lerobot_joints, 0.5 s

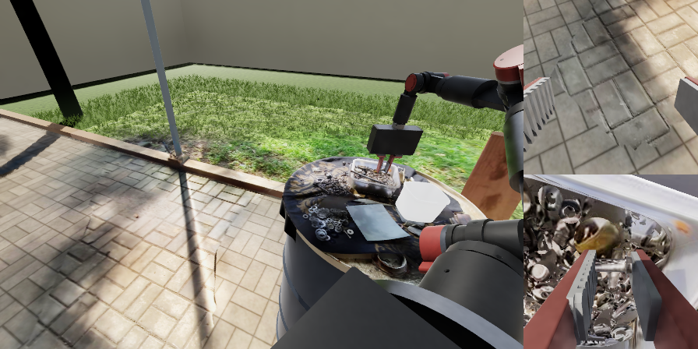R joints 45 30 -77 -40 130 85 8, 344 -805 51, 0 0 -100, -70 -72 0, 20. L joints -89 -97 87 -56 36 7 -27, 547 406 -423, 74 3 -67, 1 -100 -3, 70. Torso joints 506. Base. Head -40 33. Camera 91 -31 483, 64 -53 -56, -63 -77 1
{"right_j1.pos": 45.1, "right_j2.pos": 30.2, "right_j3.pos": -76.6, "right_j4.pos": -40.2, "right_j5.pos": 130.3, "right_j6.pos": 85.5, "right_j7.pos": 8.1, "right_grip.pos": 28, "left_j1.pos": -88.5, "left_j2.pos": -97.3, "left_j3.pos": 87.3, "left_j4.pos": -55.7, "left_j5.pos": 35.9, "left_j6.pos": 7.1, "left_j7.pos": -27.2, "left_grip.pos": 100, "t1.pos": 506.2, "forward.pos": 0.0, "left.pos": 0.0, "turn_left.pos": 0.0, "pan.pos": -40.1, "tilt.pos": 33.1}

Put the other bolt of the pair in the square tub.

{"right_j1.pos": 45.1, "right_j2.pos": 30.1, "right_j3.pos": -76.6, "right_j4.pos": -40.2, "right_j5.pos": 130.3, "right_j6.pos": 85.4, "right_j7.pos": 8.1, "right_grip.pos": 43, "left_j1.pos": -88.5, "left_j2.pos": -97.3, "left_j3.pos": 87.3, "left_j4.pos": -55.7, "left_j5.pos": 35.9, "left_j6.pos": 7.1, "left_j7.pos": -27.2, "left_grip.pos": 100, "t1.pos": 506.2, "forward.pos": 0.0, "left.pos": 0.0, "turn_left.pos": 0.0, "pan.pos": -40.1, "tilt.pos": 33.1}
